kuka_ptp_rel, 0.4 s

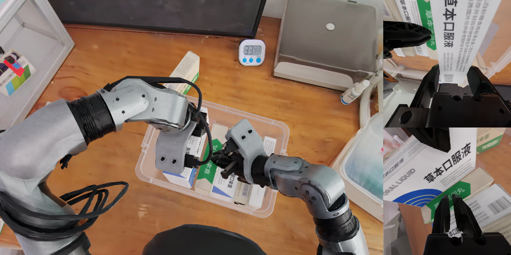R joints -52 -30 17 -14 64 78 12, 267 16 114, 18 75 -64, 77 -51 -37, 6. L joints -124 60 -107 2 6 -37 -54, 304 80 165, 23 -13 -96, 3 99 -13, 45. Camera 111 31 722, 32 8 -94, 23 -97 0

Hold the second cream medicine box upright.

R: PTP_REL {A1 -0.90, A2 -2.57, A3 2.47, A4 0.77, A5 3.89, A6 -2.75, A7 -1.89}
R: GRIP(6.0)
L: PTP_REL {A1 11.31, A2 -1.94, A3 2.21, A4 -1.71, A5 9.34, A6 7.12, A7 6.01}
L: GRIP(0.0)
